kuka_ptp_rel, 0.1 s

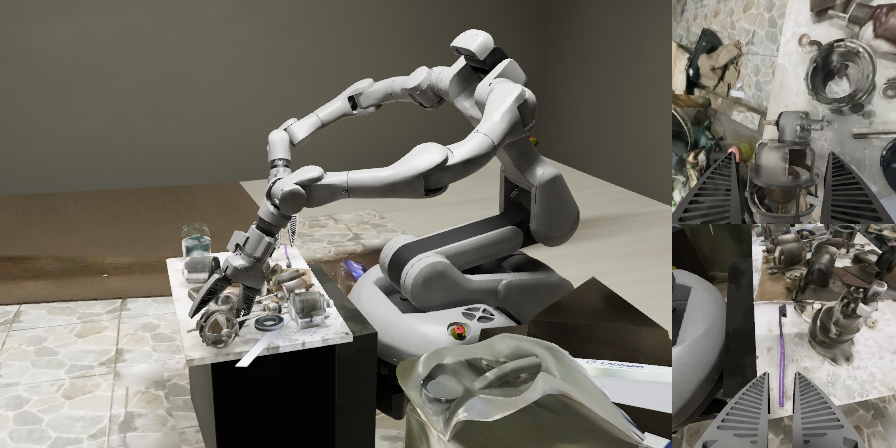R joints -7 -79 -64 -91 34 -5 59, 476 -268 22, 12 60 -79, 98 -20 0, 33. L joints -14 27 70 -58 15 36 -49, 784 220 52, 53 1 -85, -84 -15 -52, 114. Camera 1020 1686 823, -32 -88 -34, -94 34 0

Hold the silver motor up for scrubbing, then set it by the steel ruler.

R: GRIP(33.3)
L: PTP_REL {A1 -0.02, A2 0.31, A3 -0.02, A4 -0.60, A5 0.04, A6 0.31, A7 -0.21}
L: GRIP(114.4)
